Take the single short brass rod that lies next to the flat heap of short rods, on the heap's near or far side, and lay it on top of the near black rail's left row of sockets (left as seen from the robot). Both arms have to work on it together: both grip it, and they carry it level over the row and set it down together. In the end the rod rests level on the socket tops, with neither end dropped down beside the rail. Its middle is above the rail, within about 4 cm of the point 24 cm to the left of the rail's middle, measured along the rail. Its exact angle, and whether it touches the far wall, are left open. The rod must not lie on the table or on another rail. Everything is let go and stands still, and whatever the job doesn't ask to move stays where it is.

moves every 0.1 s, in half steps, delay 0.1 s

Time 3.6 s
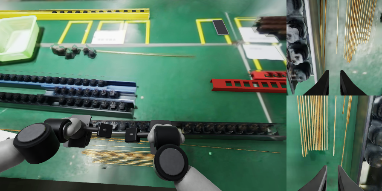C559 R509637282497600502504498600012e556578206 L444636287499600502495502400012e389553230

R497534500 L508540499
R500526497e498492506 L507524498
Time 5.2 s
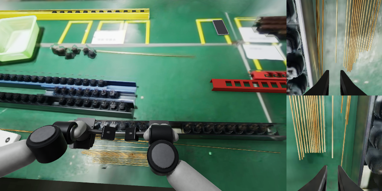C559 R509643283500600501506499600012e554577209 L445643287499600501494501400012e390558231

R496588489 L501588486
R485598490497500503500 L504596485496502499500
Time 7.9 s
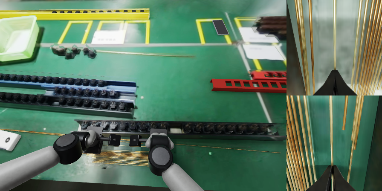C559 R509666283500600501507499600002e547589208 L445666287499600500494500400000e396571231

R501508493 L500508497
R501508493 L500508497
R501506493 L500508497
R501490493 L500490497
R501472493 L500474497
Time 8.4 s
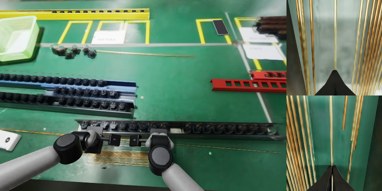C559 R509666283500600502507498600001e548588207 L445666287500600500494500400000e396571231

R500474497 L499478494
R503486500 L498488496
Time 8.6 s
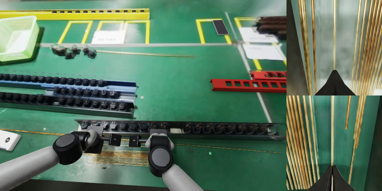C559 R508664283500600502506498600001e548588207 L447662288501600502492502400000e395570231

R504496498 L492502491
R505498497 L495504491
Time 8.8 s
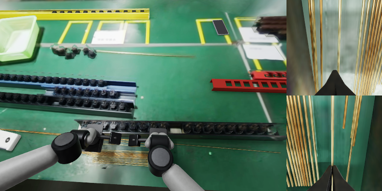C559 R508664283500600502506498600001e548588207 L446662288500600503493503400000e395570231

R505498497 L496504489
R505498497 L496504492
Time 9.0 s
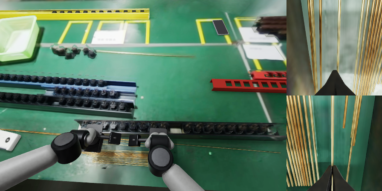C559 R509664283500600502507498600001e548588207 L446662288500600502493502400000e395570231

R503498500 L498502493
hold
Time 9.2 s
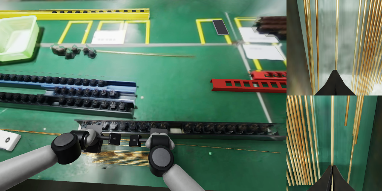C559 R509664283500600501507499600001e549588207 L446662287500600502493502400000e395570231

hold
hold
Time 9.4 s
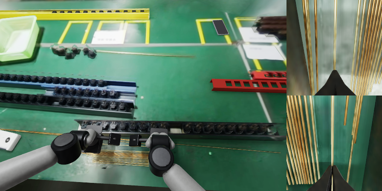C559 R509663283500600501507499600001e549587207 L446662287500600501493501400000e395570231

hold
R498504499 L501500498500502500518
R498508499 L500500500500500500518
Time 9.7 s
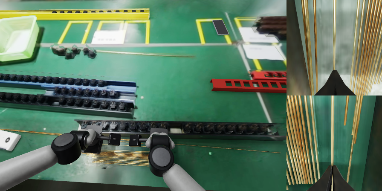C559 R509663283500600501507499600001e549587207 L446662287500600501493501400002e395570231

R500512500 L500500500500500500515
R500512500
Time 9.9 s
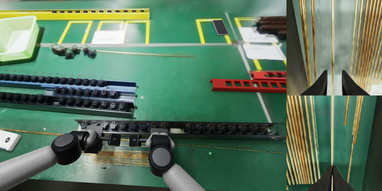C559 R509664283500600501507499600001e549587207 L446663287500600501493501400017e395570231

R497510503
R495512503
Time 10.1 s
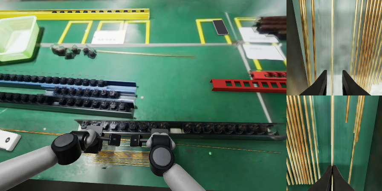C559 R510665282501600500508500600001e548588208 L446663287500600501493501400017e395570231

R496512502
R496506502
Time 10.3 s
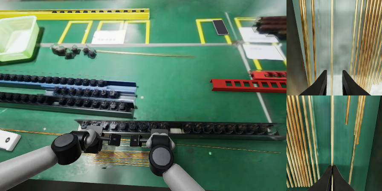C559 R510665282501600500508500600001e548588208 L446663287500600501493501400017e395570231

R497504503
R497502503
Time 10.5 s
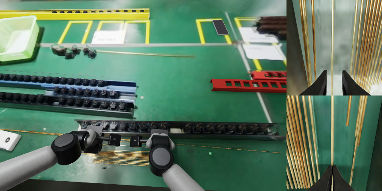C559 R510666282501600500508500600001e548588208 L446663287500600501493501400017e395570231

R496502502
R496502502
R497502500
R499502502
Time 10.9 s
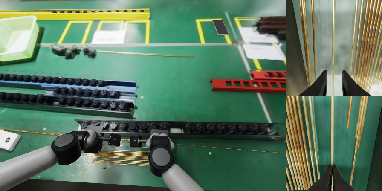C559 R509666282500600500507500600001e548588207 L446663287500600501493501400017e395570231

hold
hold
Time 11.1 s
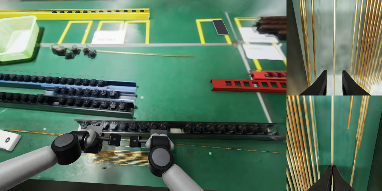C559 R509666282500600500507500600001e548588207 L446663287500600501493501400017e395570231

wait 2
L500508500
L499514502
L500516503
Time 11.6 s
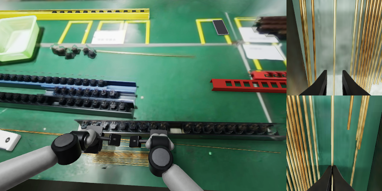C559 R509666282500600500507500600001e548588207 L446663287500600501493501400017e395570231

L497516503
L505512504
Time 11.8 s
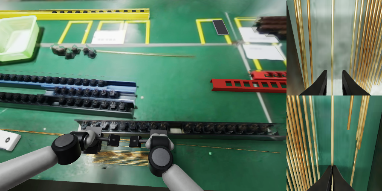C559 R509666282500600500507500600001e548588207 L445665286499600500494500400017e395571230

L505510507
L502510507503500500491
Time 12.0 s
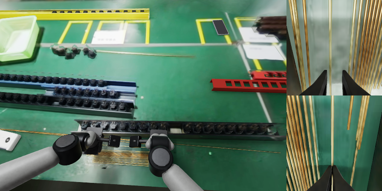C559 R509666282500600500507500600001e548588207 L445666286499600499493499400017e396571230

L502510507503500500491
L502508504503500500487
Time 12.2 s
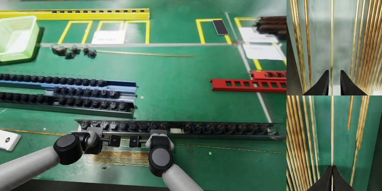C559 R509666282500600500507500600001e548588207 L445666286499600500494499400010e396572230

L500508503503500500494
L500506503
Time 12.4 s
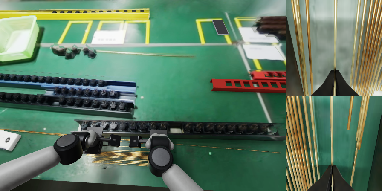C559 R509666282500600500507500600001e548588207 L445666286499600500494500400002e396572230

L502506501
L500506503
R500486500 L500488503
R500472500 L500470503
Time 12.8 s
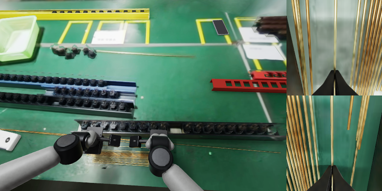C559 R509666282500600501507499600001e548588207 L445666286499600500494500400002e395571230

R498476499 L506472502
R502486501 L505486504
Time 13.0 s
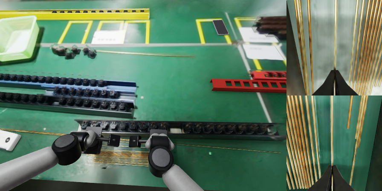C559 R509664282500600501507499600001e548588207 L445664287499600501494501400002e395571230

R504496498
R504498495 L504500495
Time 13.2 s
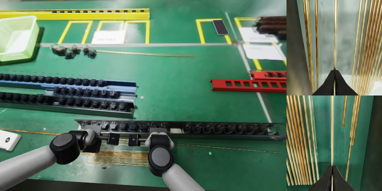C559 R508663283500600502506498600001e549587208 L445662287499600502494502400002e394570230

R504500495 L504500495
R504500495 L504502495
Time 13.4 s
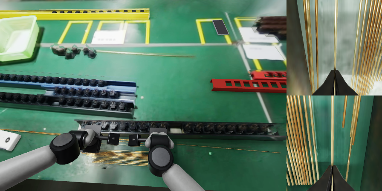C559 R509663283500600502506498600001e549587208 L445662287499600502494502400002e394570230

L503502497
hold
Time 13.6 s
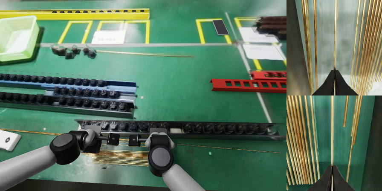C559 R509663283500600501507499600001e549587207 L445663287499600501494501400002e394570230

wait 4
R500474503 L499476502
R499450504 L500452503
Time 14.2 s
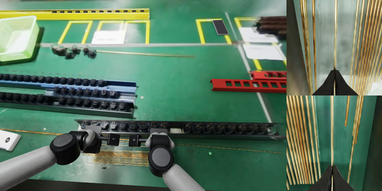C559 R509663282500600501507499600001e549587207 L445662286500600501494501400002e394569230

R493426518 L499426514
R488416527 L492414525
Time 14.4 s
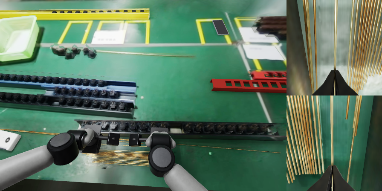C559 R509658282501600500507500600001e550584208 L446657287500600501493501400002e393567231

R480424546 L484424538
R475436565 L478436555
